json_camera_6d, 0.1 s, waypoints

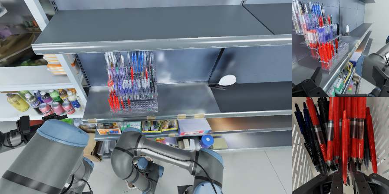R -17 646 1325, 2 59 81, -23 -78 58, 15. L -361 125 723, 87 -25 42, 47 69 -55, 88. Camera 1525, -1 -62 -78
{"right": {"position": [-0.017, 0.646, 1.325], "rotation": [-0.973, 0.196, -0.122, -0.230, -0.782, 0.579], "gripper": 0.015}, "left": {"position": [-0.361, 0.125, 0.723], "rotation": [0.151, -0.678, -0.720, 0.466, 0.691, -0.553], "gripper": 0.088}}

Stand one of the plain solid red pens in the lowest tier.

{"right": {"position": [-0.026, 0.647, 1.323], "rotation": [-0.973, 0.197, -0.118, -0.229, -0.793, 0.564], "gripper": 0.015}, "left": {"position": [-0.361, 0.125, 0.723], "rotation": [0.150, -0.677, -0.720, 0.467, 0.691, -0.552], "gripper": 0.088}}
